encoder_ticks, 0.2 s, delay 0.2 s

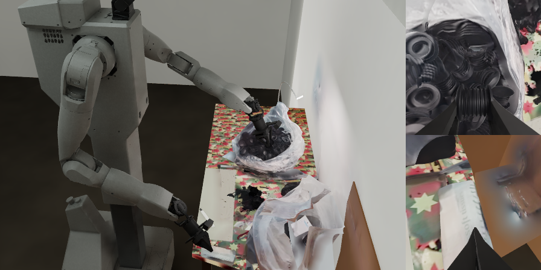R joints 17 -2 -1 82 -13 -10 -24, 460 -324 31, 71 -39 -58, -42 -90 9, 0. L joints 34 41 -54 -71 58 42 -5, 687 275 162, 47 -16 -87, -32 -95 0, 33. Torso joints -98. Base. Camera 572 -1464 1382, -10 82 -56, 99 12 0
2237,2021,2040,2978,1905,1933,1775,0,2430,2513,1437,1238,2710,2530,1992,33,-98,0,0,2048

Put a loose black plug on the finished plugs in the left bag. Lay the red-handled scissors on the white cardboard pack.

2235,2020,2040,2978,1902,1936,1775,0,2430,2513,1437,1240,2710,2529,1991,0,-98,0,0,2048
